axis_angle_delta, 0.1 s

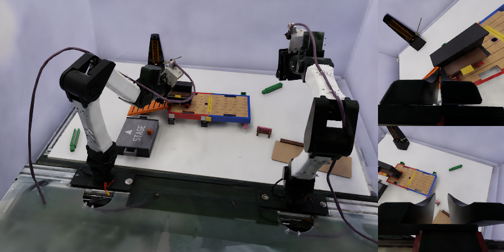R 346 -254 260, 85 32 -42, 36 -93 0, 33. L 390 173 114, 91 -25 -34, -38 -81 -44, 0. Camera -714 -79 863, 77 11 -63, 14 -99 0

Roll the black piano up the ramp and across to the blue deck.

right rotation: 0.04 1.00 0.00 0.1; gripper: 3.4
left position: 0.7 -1.8 0.2; rotation: 0.88 -0.12 0.45 2.3
